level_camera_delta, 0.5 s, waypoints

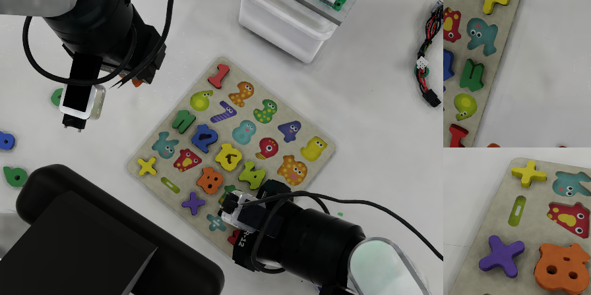R 14 806 53, -75 56 35, 42 0 91, 0. L -119 703 236, 17 97 -15, -92 21 32, 38. Camera 826, 0 98 18, 100 0 0

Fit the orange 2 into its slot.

R502503498499500499500 L557536497509559489489
